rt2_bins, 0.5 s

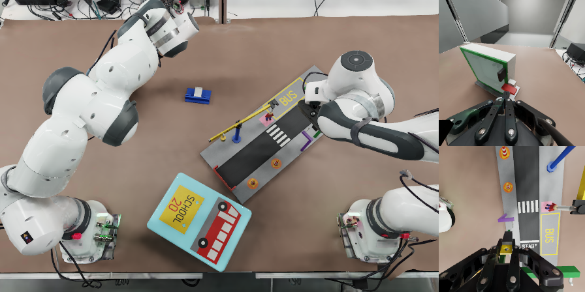R 323 -339 190, 2 -12 -99, 82 57 -6, 24. L 592 396 143, -13 82 -56, 99 16 0, 0. Camera -80 21 1045, 34 1 -94, 0 -100 -1

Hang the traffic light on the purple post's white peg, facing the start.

0 126 124 124 127 127 131 255 128 128 128 128 128 128 255
